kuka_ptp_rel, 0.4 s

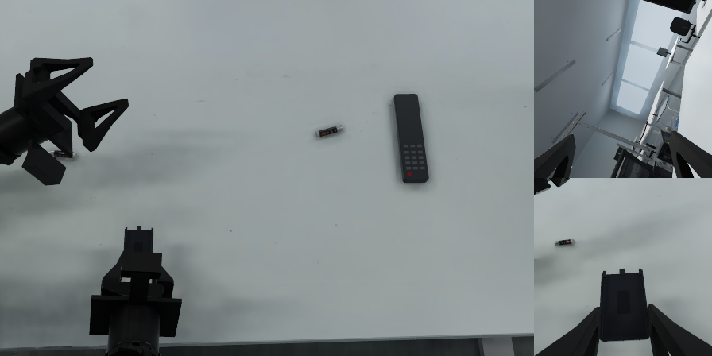R joints 17 -17 24 113 -5 -32 34, 374 49 77, 37 81 -46, 81 -52 -26, 37. L joints -29 26 -7 -112 -56 -6 -29, 451 234 192, 92 -24 31, 21 -35 -91, 73. Camera 404 -213 805, 22 34 -91, 83 -55 0

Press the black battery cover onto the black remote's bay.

R: PTP_REL {A1 -6.94, A2 3.44, A3 -1.78, A4 -6.43, A5 -10.46, A6 -2.07, A7 10.76}
R: GRIP(31.5)
L: PTP_REL {A1 2.25, A2 4.08, A3 -0.53, A4 2.52, A5 -12.53, A6 0.92, A7 -5.82}
L: GRIP(65.8)
